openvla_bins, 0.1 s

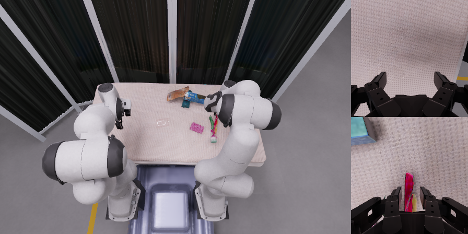R 296 -17 1343, -1 50 87, 96 25 -14, 32. L -325 28 1176, -1 50 87, 10 86 -49, 80. Camera 1204, 1 -50 -86

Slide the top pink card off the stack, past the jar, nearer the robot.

117 131 121 127 133 117 110 108 132 119 127 129 129 240
